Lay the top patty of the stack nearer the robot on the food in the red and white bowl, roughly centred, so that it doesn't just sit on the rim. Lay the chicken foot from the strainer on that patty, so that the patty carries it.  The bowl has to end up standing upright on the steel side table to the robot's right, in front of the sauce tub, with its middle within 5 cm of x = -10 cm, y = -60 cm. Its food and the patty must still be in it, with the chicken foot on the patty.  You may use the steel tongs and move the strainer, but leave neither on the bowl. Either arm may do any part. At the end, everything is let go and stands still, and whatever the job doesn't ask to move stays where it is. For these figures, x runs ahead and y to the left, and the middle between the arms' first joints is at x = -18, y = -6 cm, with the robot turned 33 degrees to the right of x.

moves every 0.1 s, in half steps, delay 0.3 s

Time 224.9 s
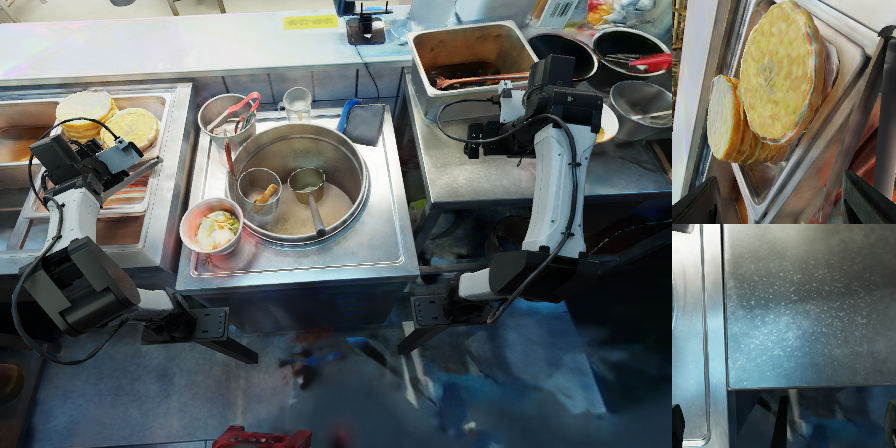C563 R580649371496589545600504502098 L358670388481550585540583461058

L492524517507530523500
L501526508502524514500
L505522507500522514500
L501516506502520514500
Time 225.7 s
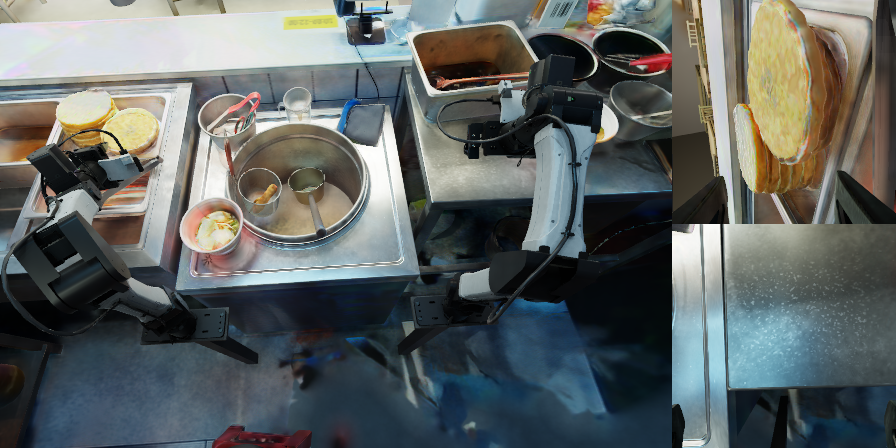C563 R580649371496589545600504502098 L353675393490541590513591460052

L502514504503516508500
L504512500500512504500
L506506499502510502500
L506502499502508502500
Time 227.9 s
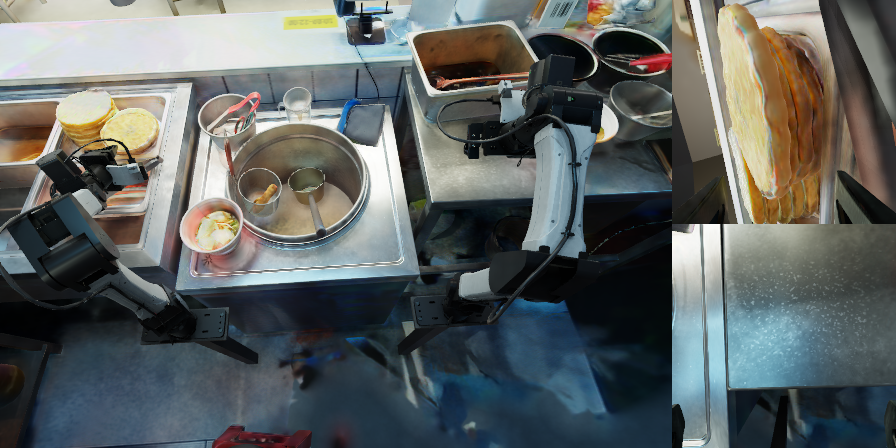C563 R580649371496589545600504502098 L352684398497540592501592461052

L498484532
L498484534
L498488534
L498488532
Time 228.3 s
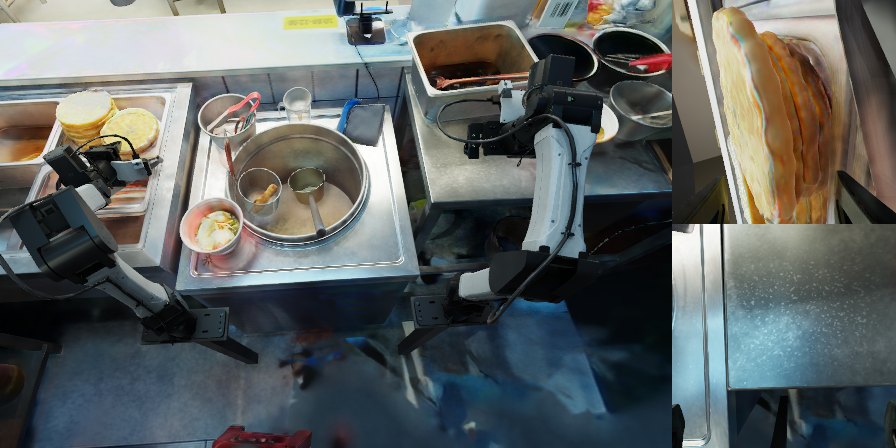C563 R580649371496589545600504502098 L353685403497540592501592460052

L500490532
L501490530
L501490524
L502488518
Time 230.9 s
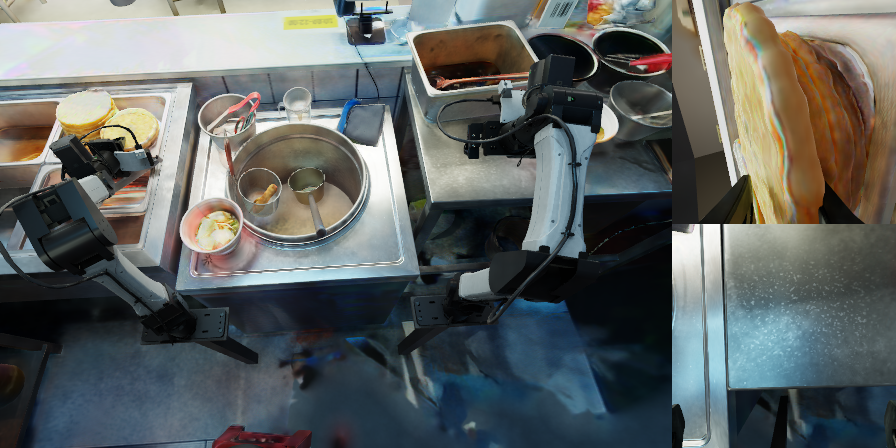C563 R580649371496589545600504502098 L353685409496539592502592461026

L502502498500500500490
L502510496498500498491
L503514494496500498492
L503516492494500497492
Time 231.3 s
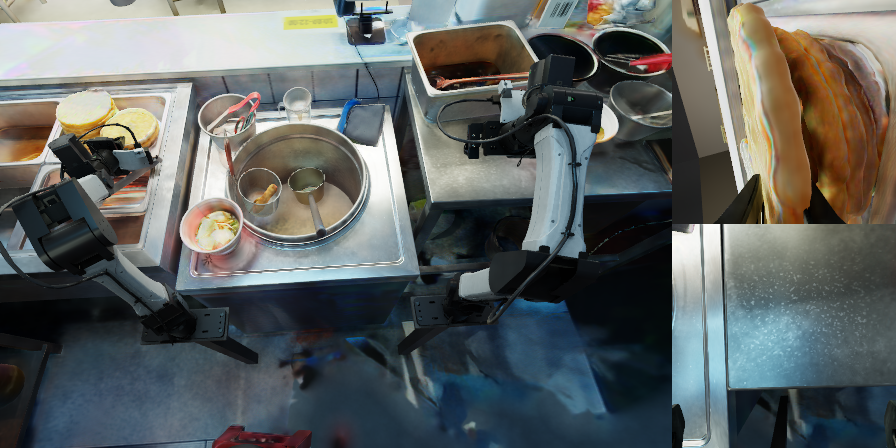C563 R580649371496589545600504502098 L353683410496537593501593463018

L503516492494500497495
L501514494496498498495
L501478488500498498505
L502442482504500498500
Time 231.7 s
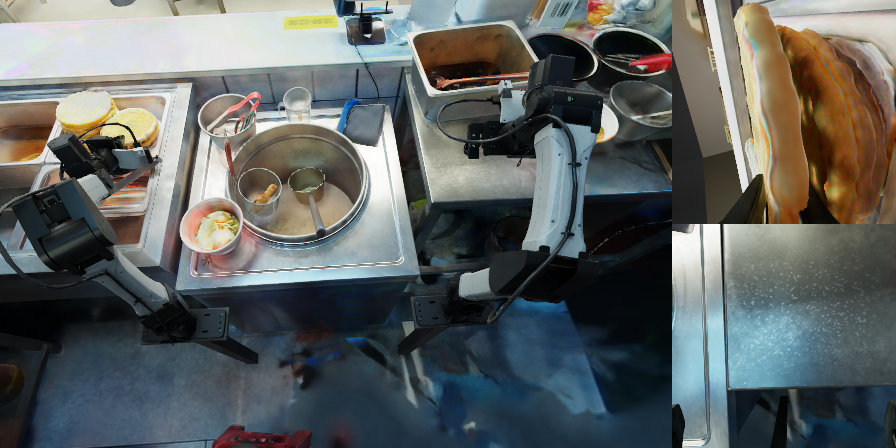C563 R580649371496589545600504502098 L352682410496536593500593464015

L502408478508500499500
L500380484516500502500
L495396493518500504500
L492414499518500504500
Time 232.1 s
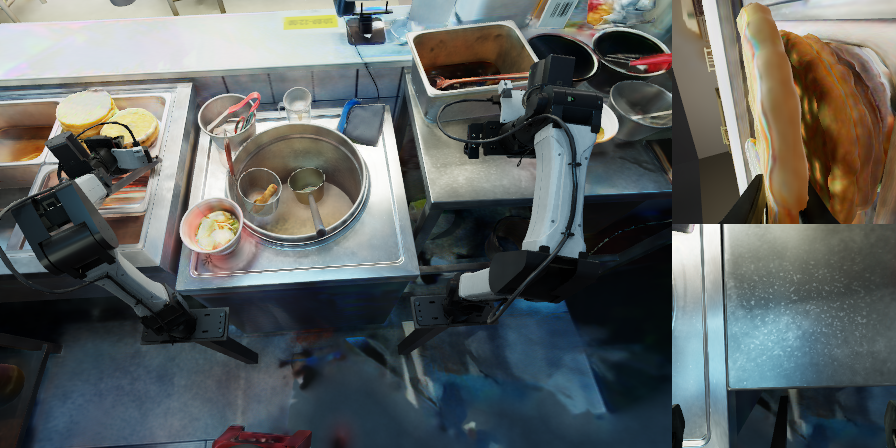C563 R580649371496589545600504502098 L354680408497538592502593462015

L492430503517500506500
L491428505517500508505
L491428505517502508500
L491428505517502508500
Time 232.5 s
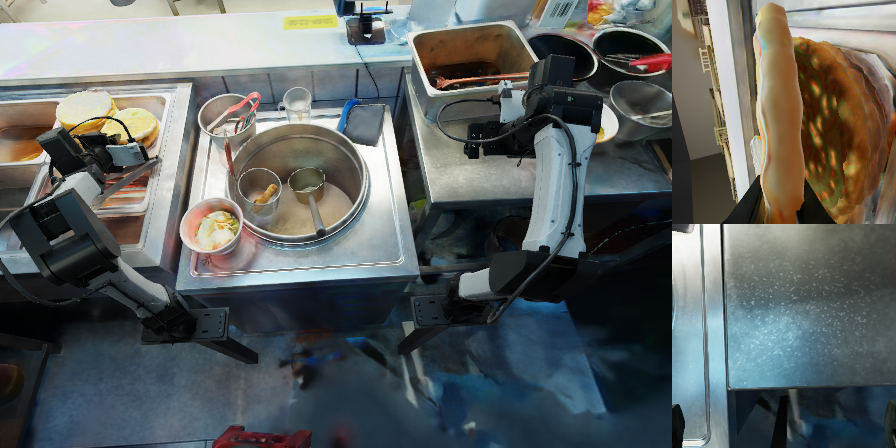C563 R580649371496589545600504502098 L355676406497539592505592461013

L494434503517502508500
L498452502513500506500
L500474502508500503500
L498494502
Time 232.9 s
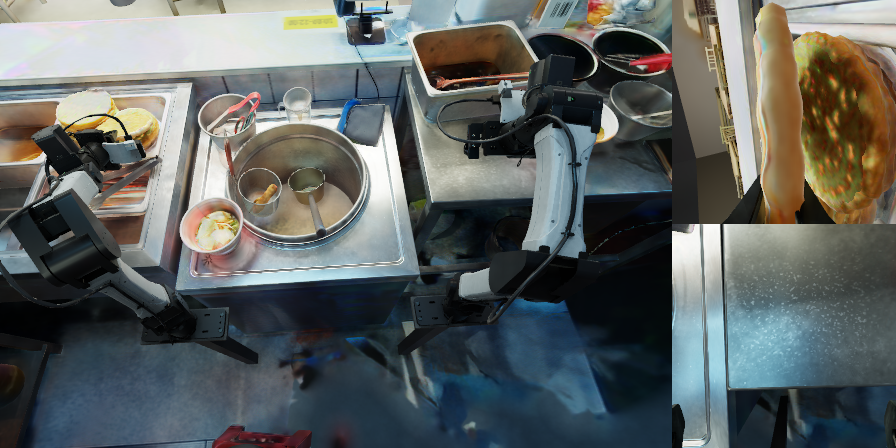C563 R580649371496589545600504502098 L354671406497536593503593464013

hold
hold
hold
hold
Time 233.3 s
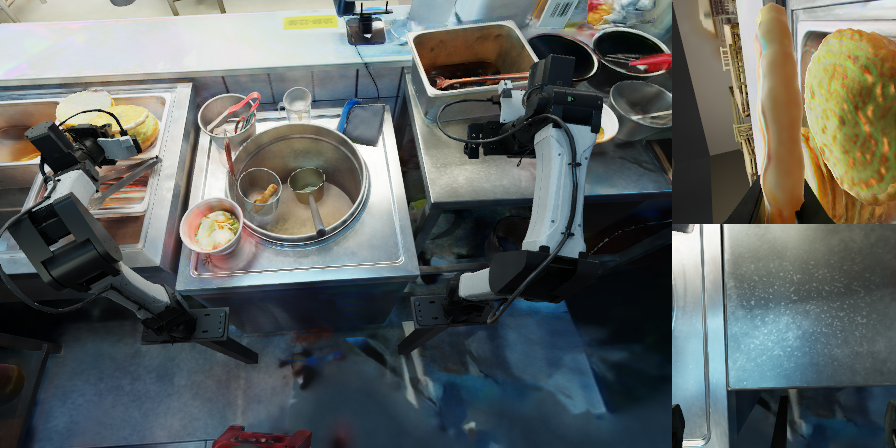C563 R580649371496589545600504502098 L354667406497532595502595468013

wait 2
L518504482
L538504462498496500500
L559506442
L563510437498494500500
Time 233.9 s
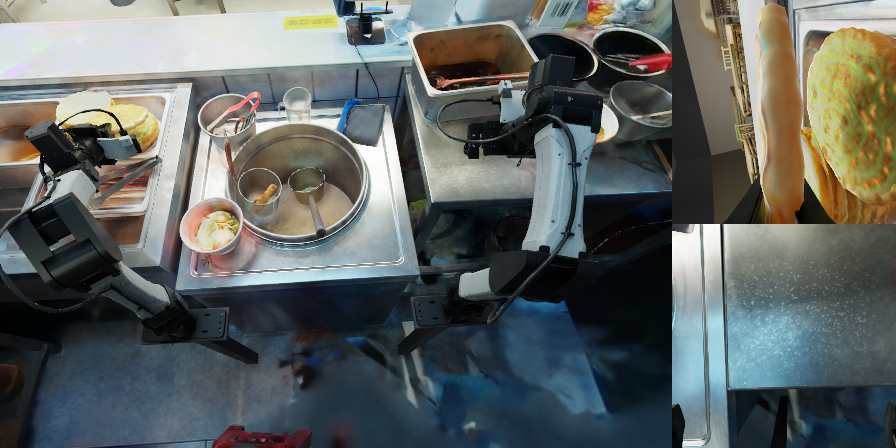C563 R580649371496589545600504502098 L354666406496531595501595469013

L569518439496494498500
L567528441494492497500
L563530439492492497500
L561532438492490497500
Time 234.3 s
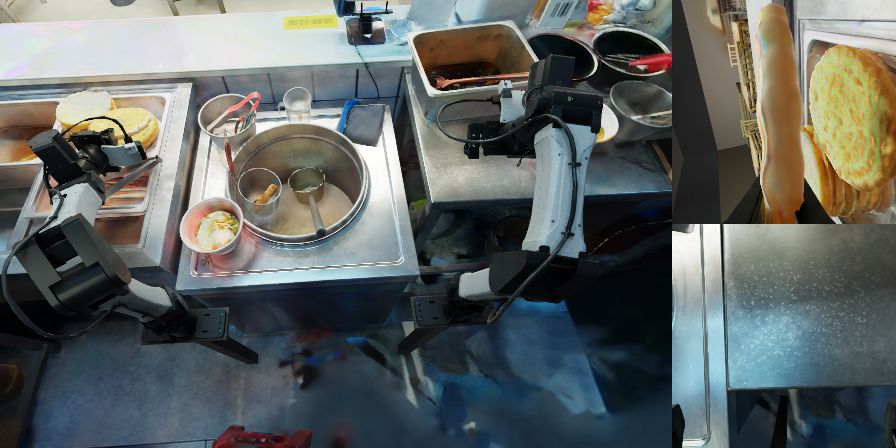C563 R580649371496589545600504502098 L361663398495529596501596471013

L561536438492490497500
L559540438491490495500
L555544438491490495500
L553544438490488497500
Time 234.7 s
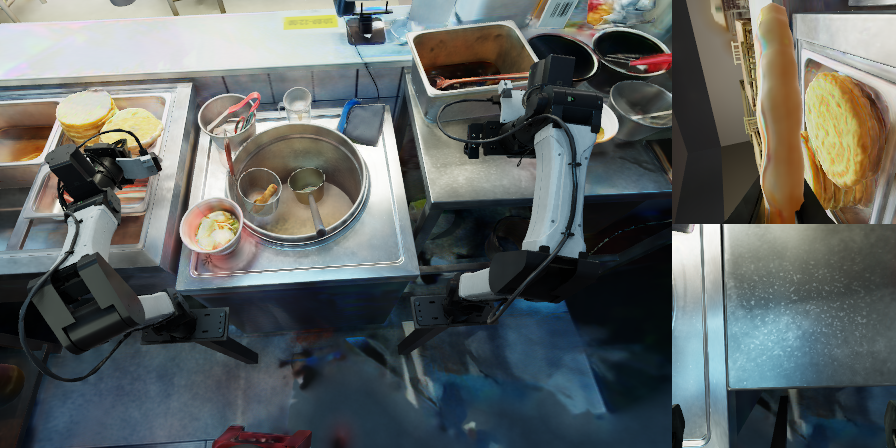C563 R580649371496589545600504502098 L372662388493527596501596473013

L553546440490488497500
L551548439490488497500
L547552441490486497500
L545556441490486499500
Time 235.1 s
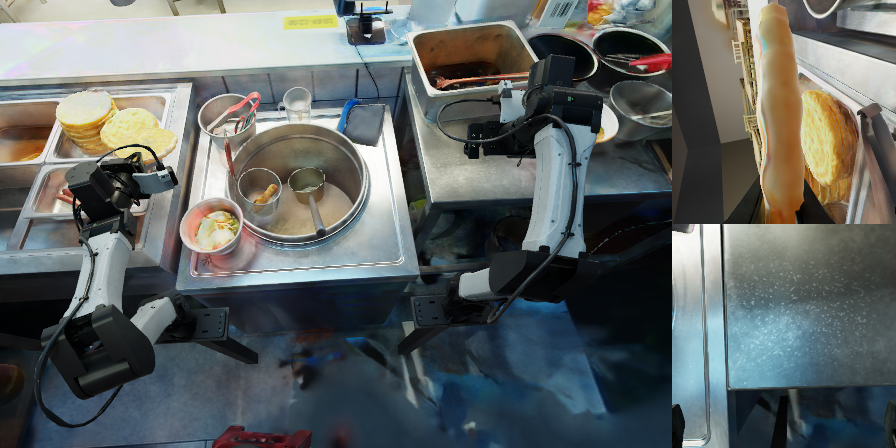C563 R580649371496589545600504502098 L383662378492527596502596473013

L541558442490484499500
L537560442490482499500
L533560443490480499500
L529560443490478501500
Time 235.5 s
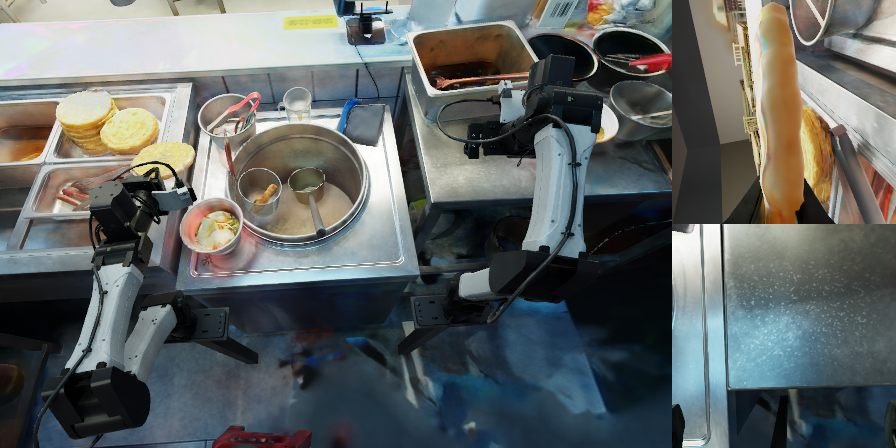C563 R580649371496589545600504502098 L395665369492526596502596474013

L524558444492476503500
L518554446494472503500
L512552447496470504500
L506548448498468504500
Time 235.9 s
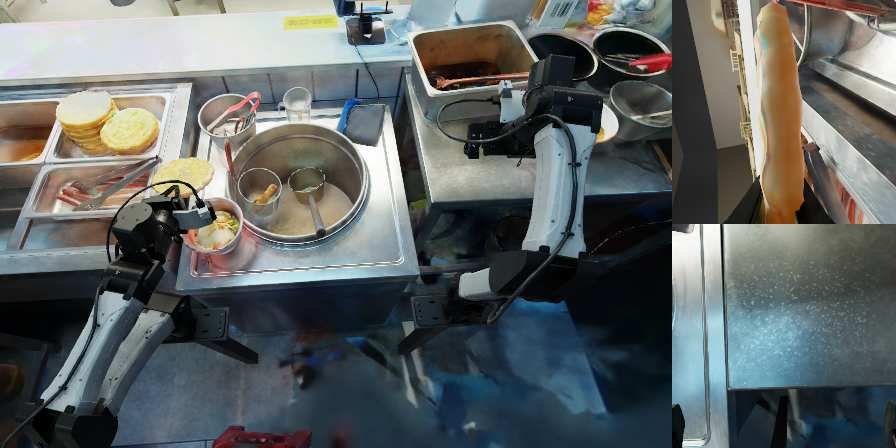C563 R580649371496589545600504502098 L407669359495528596504596473013

L499540454502466504500
L497532459506466505500
L493524469510468501500
L497510475517470494500
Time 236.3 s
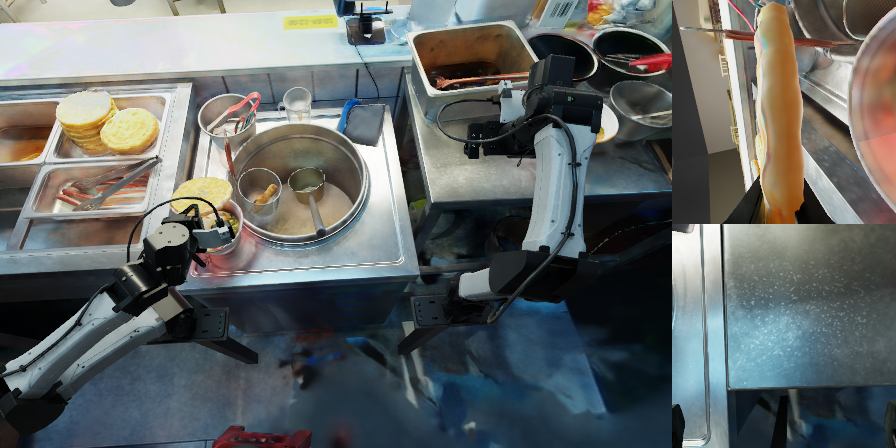C563 R580649371496589545600504502098 L417676350495533594503594467013

L494516485519476490500
L495526493519480490500
L488532497519484494500
L484532496514490504500
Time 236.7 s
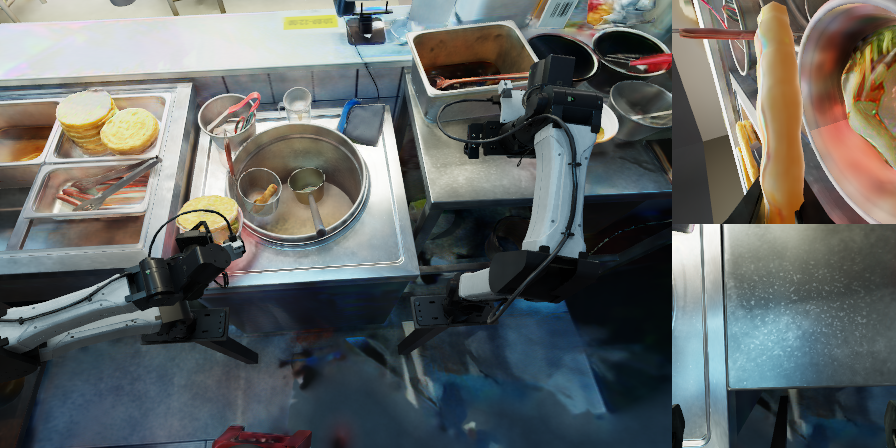C563 R580649371496589545600504502098 L420683344486537592501593463013

L484530498511494507500
L484526498509494509500
L482530498506496515500
L482530498506496517500
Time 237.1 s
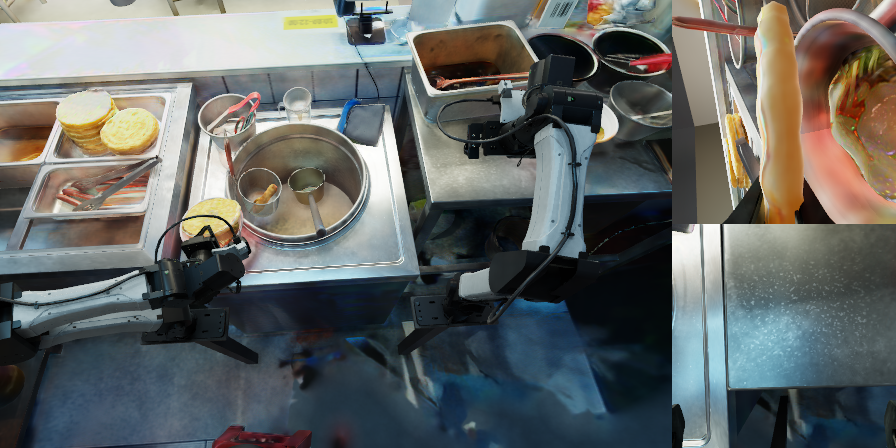C563 R580649371496589545600504502098 L421687343484534593511594467013

L482528496506496517500
L480528496506496519500
L480526496506498517500
L482526496506500517500
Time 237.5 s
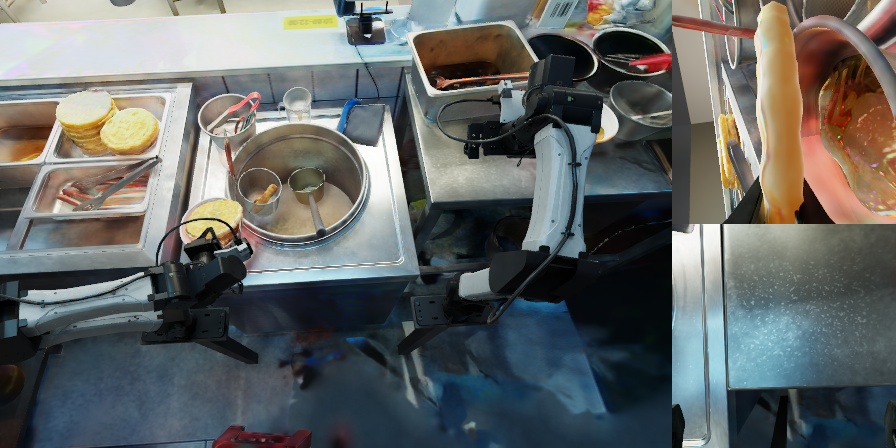C563 R580649371496589545600504502098 L421691344484534593513594468013

L482524496504500519500
L485520494502500518500
L485518494500500520500
L485516494500500520500
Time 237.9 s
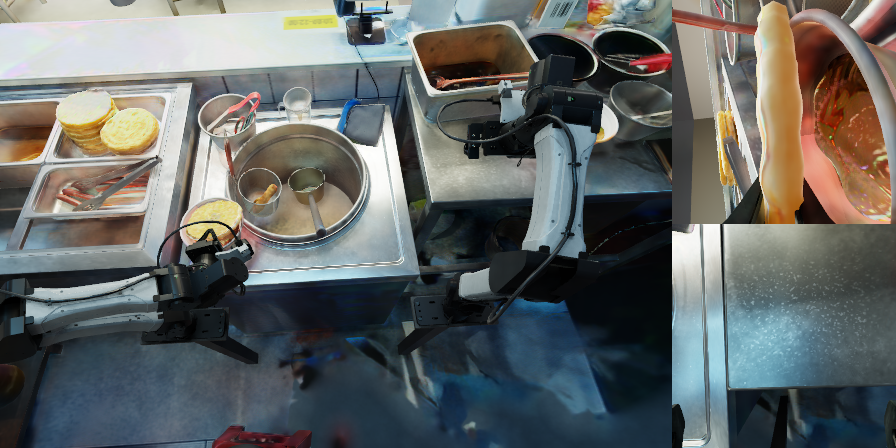C563 R580649371496589545600504502098 L420693344482532593515595471013

L485516494500502520500
L487516494500502518500
L487514494500502516500
L492508497501500512500
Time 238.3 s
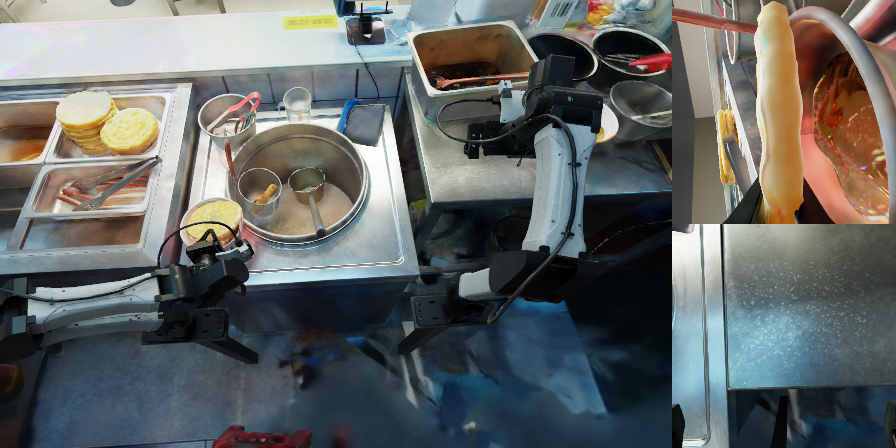C563 R580649371496589545600504502098 L420693344482531593514595471013

L494500499501500508500
L496496502
L496494502
L496494502
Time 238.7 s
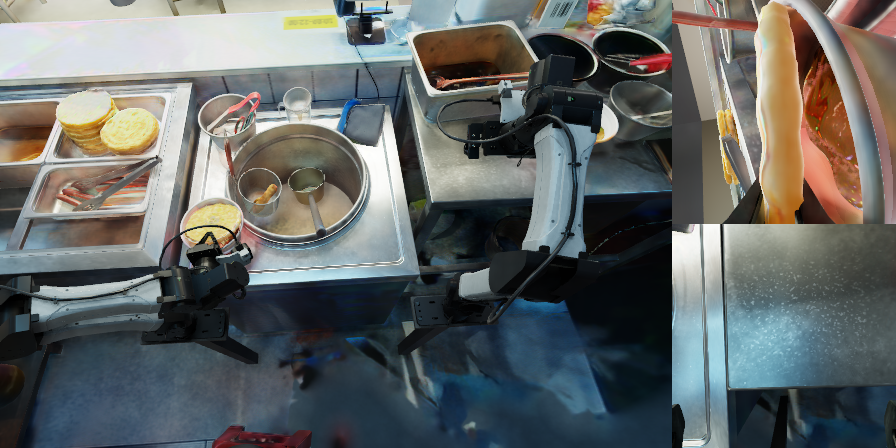C563 R580649371496589545600504502098 L419696343481531593508595470013

L498496500
hold
hold
hold
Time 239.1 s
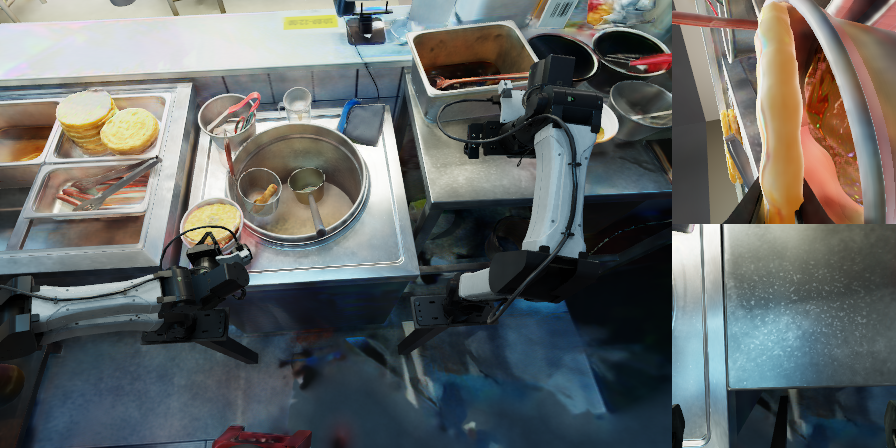C563 R580649371496589545600504502098 L419695343481530593506595470013

hold
L496500502
L490500503
L484500502
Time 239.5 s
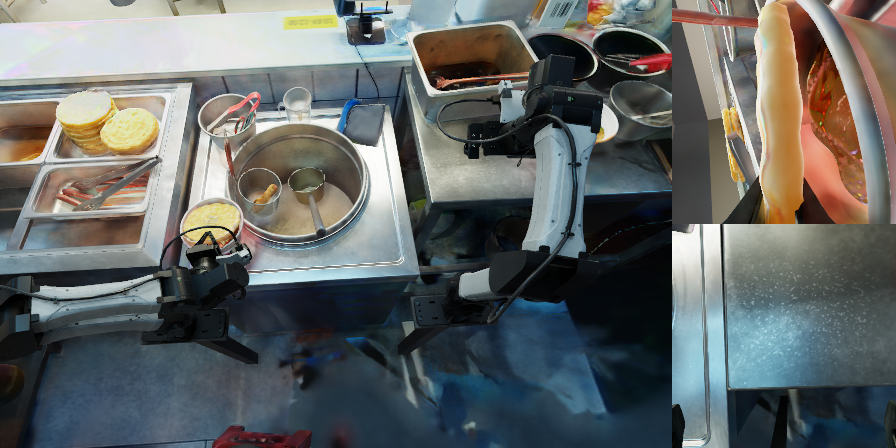C563 R580649371496589545600504502098 L418695343480530593506596471013

L486502502
L492506501
L498508502
L500506502
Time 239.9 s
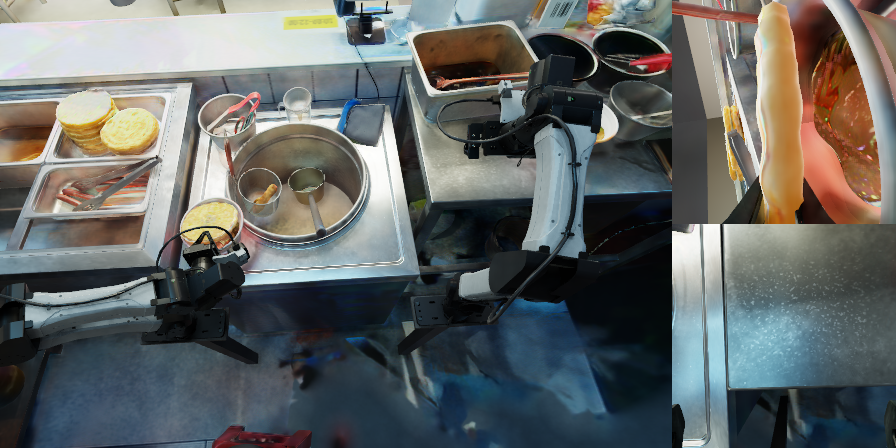C563 R580649371496589545600504502098 L417694343481528594508596473013

L500506502
L500506502
L500506500
L500506500
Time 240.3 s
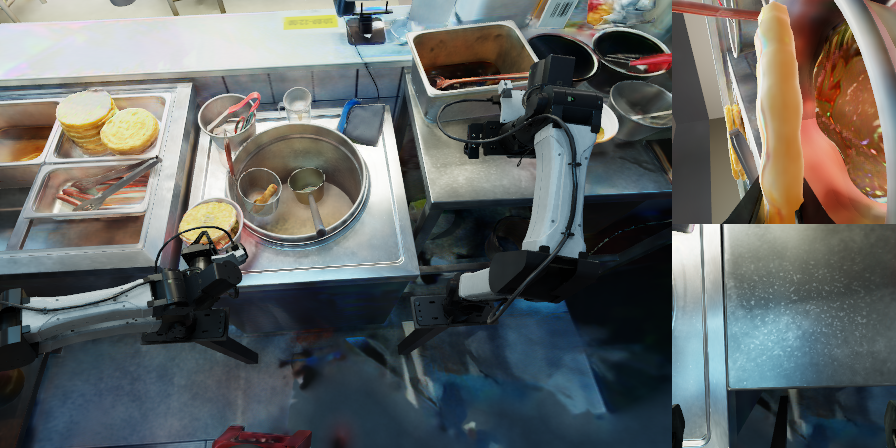C563 R580649371496589545600504502098 L416694343480528594506596472013

L500506500
L500504500
hold
hold
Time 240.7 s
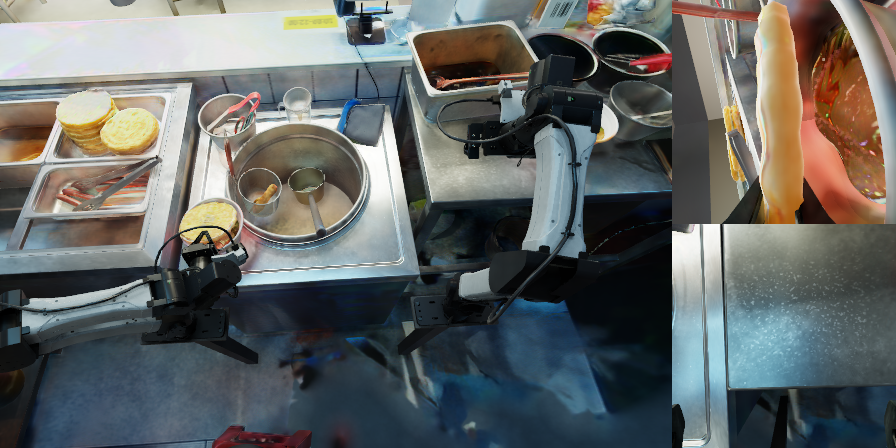C563 R580649371496589545600504502098 L416695343481529594506596472013

hold
hold
L500496502502500498516
L500490502502500500516
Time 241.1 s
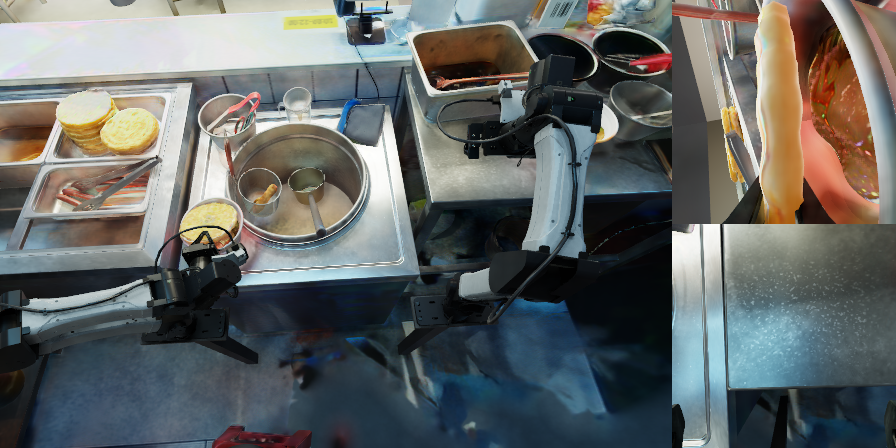C563 R580649371496589545600504502098 L416695343481530594506595471013

L503488492496500500509
L506488481488500499500
L517478474487500489500
L527476473489498475500
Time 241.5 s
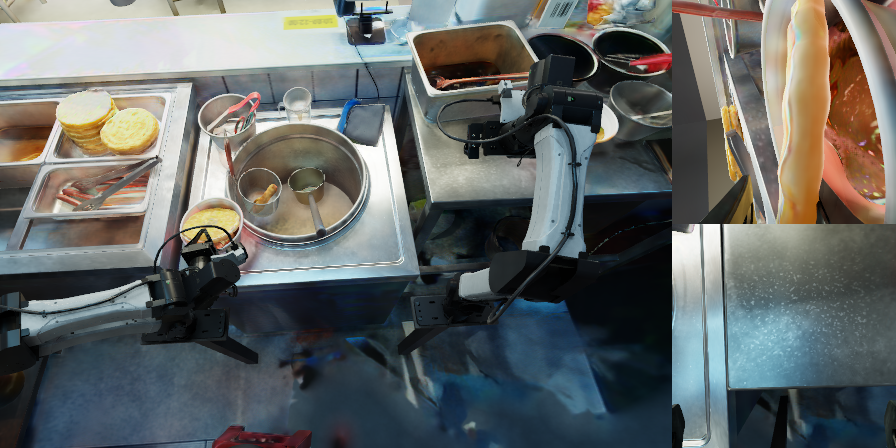C563 R580649371496589545600504502098 L415695343480530593505595470028

L538472466486496464500
L545472459480496462500
L557470462470498458500
L564470467462498458500
